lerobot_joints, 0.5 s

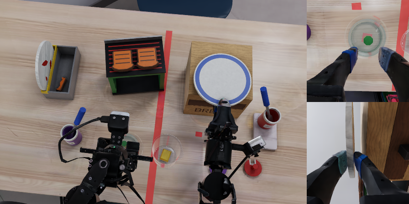R joints -13 -2 0 79 87 26 4, 336 -140 178, 100 -3 0, 0 0 -100, 7. L joints 13 -9 25 107 -2 25 66, 219 90 86, 42 0 -91, -1 -100 0, 29. Camera 54 -10 899, 34 4 -94, 12 -99 0
{"right_j1.pos": -13.0, "right_j2.pos": -2.5, "right_j3.pos": -0.4, "right_j4.pos": 79.2, "right_j5.pos": 86.6, "right_j6.pos": 25.6, "right_j7.pos": 4.3, "right_grip.pos": 8, "left_j1.pos": 13.4, "left_j2.pos": -8.7, "left_j3.pos": 24.6, "left_j4.pos": 107.3, "left_j5.pos": -1.6, "left_j6.pos": 25.5, "left_j7.pos": 65.5, "left_grip.pos": 31}

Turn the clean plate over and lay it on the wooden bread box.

{"right_j1.pos": -11.7, "right_j2.pos": -2.4, "right_j3.pos": -0.3, "right_j4.pos": 74.8, "right_j5.pos": 86.5, "right_j6.pos": 28.8, "right_j7.pos": 4.8, "right_grip.pos": 0, "left_j1.pos": 11.1, "left_j2.pos": -7.9, "left_j3.pos": 24.1, "left_j4.pos": 101.2, "left_j5.pos": -4.0, "left_j6.pos": 24.3, "left_j7.pos": 61.6, "left_grip.pos": 32}
